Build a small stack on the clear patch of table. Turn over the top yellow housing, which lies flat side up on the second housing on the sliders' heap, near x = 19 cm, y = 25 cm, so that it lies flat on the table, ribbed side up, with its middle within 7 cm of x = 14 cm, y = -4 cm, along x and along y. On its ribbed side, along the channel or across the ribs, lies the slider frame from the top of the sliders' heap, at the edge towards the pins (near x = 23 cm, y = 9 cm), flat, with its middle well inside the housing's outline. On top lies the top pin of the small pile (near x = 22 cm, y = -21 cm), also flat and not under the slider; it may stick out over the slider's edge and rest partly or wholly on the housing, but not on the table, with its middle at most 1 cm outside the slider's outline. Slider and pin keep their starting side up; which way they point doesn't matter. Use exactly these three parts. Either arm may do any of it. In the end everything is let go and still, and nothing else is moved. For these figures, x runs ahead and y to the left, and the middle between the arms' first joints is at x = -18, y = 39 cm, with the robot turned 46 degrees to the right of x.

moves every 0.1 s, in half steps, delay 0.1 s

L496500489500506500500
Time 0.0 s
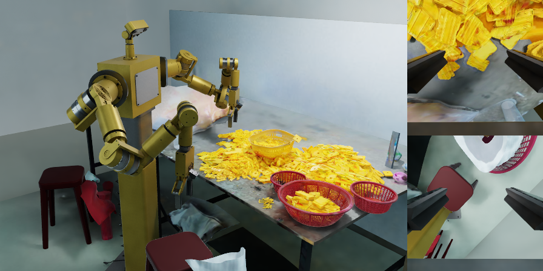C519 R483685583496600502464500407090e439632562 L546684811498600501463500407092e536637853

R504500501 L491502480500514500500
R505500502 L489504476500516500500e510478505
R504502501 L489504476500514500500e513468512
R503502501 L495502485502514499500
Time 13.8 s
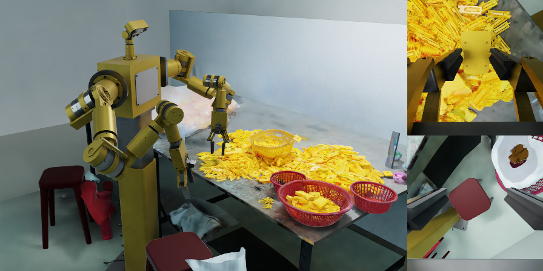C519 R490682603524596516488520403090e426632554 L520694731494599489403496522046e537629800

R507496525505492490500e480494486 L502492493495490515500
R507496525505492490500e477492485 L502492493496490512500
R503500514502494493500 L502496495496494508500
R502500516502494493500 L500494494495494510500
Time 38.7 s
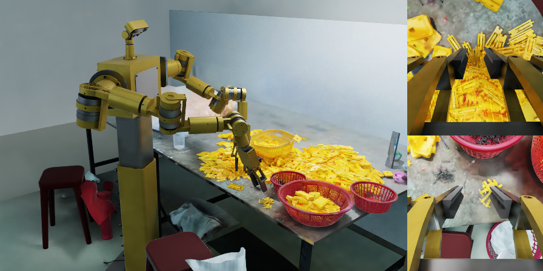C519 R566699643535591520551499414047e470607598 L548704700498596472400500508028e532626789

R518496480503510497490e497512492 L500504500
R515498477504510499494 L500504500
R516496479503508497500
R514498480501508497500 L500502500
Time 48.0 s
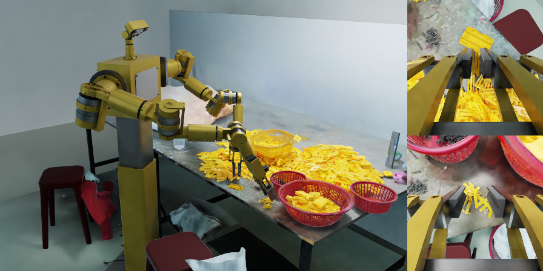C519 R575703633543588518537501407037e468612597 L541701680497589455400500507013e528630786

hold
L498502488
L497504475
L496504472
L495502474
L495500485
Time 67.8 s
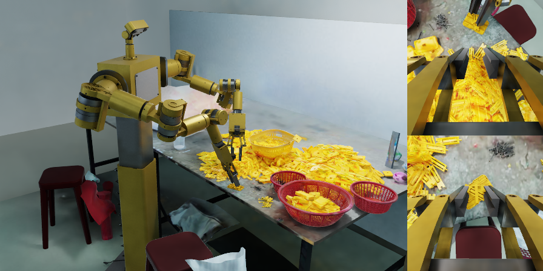C519 R540705669535592516541501409027e468614597 L542689699497589454400500507025e542623807

R486478492
R484478491
R483478489
R484478491
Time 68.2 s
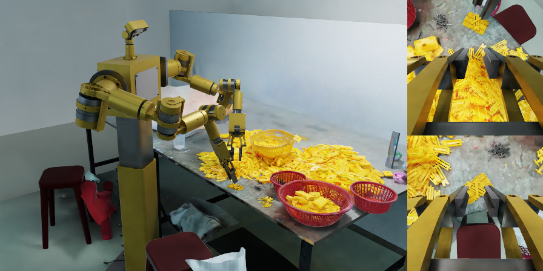C519 R536700668535592517541501409027e468611594 L542689699497589454400500507025e542623807

R483480489
R483480489
R481482488
R481482490
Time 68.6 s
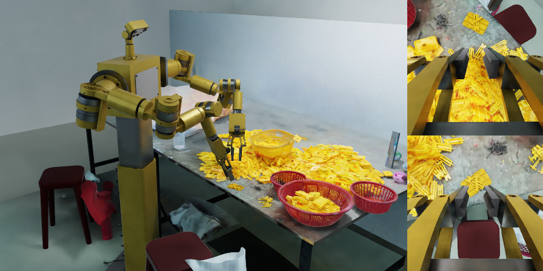C519 R532696666535592517541501409027e467609591 L542689699497589454400500507025e542623807

R481482490
R483482487
R488488491
R497494497
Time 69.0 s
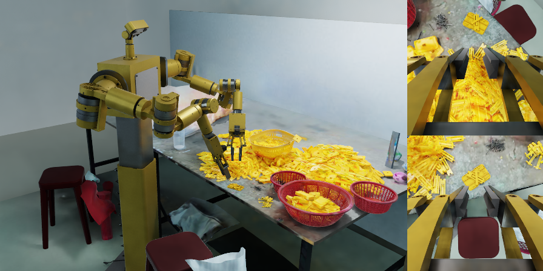C519 R528693664535592517541501409027e466607588 L542689699497589454400500507025e542623807

hold
hold
hold
hold
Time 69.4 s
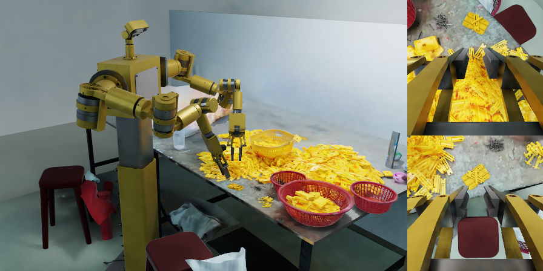C519 R528693664535592517541501409027e466607587 L542689699497589454400500507025e542623807

hold
hold
hold
hold
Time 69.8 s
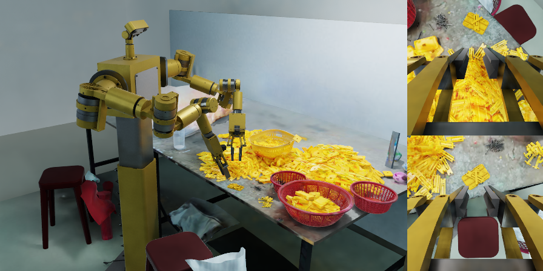C519 R528693664535592517541501409027e466607587 L542689699497589454400500507025e542623807

hold
hold
hold
hold
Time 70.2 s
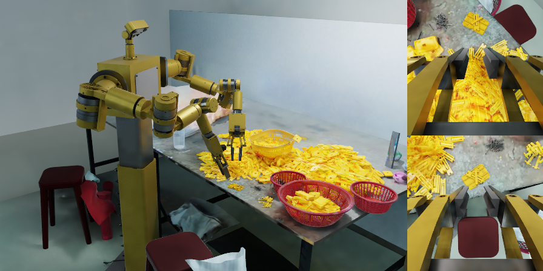C519 R528693664535592517541501409027e466607587 L542689699497589454400500507025e542623807

done
